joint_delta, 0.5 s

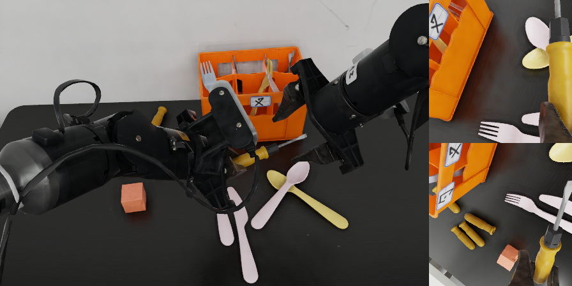R joints 29 97 -83 17 53 82, 360 -56 180, 30 44 -85, -80 -36 -47, 55. L joints -32 93 -62 -36 22 68, 351 25 134, 43 -53 -73, -90 -35 -27, 17. Camera 22 38 557, 66 2 -75, -1 -100 -4

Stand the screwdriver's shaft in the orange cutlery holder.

R484543504558476433479 L500500500500501500483
